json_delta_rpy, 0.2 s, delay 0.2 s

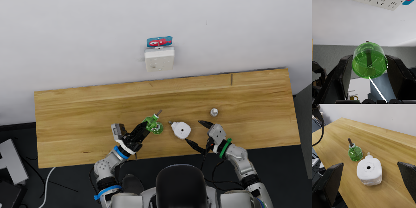R 246 -72 95, 52 80 -29, 78 -59 -21, 79. L 255 89 203, 67 -67 32, -10 34 94, 44. Camera 28 64 1481, 22 0 -97, -2 -100 0

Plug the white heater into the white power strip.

{"right": {"position": {"x": -0.9, "y": 1.4, "z": -5.5}, "rotation": {"roll": -2.3, "pitch": -2.5, "yaw": 0.1}, "grip": 1.00}, "left": {"grip": 0.00}}
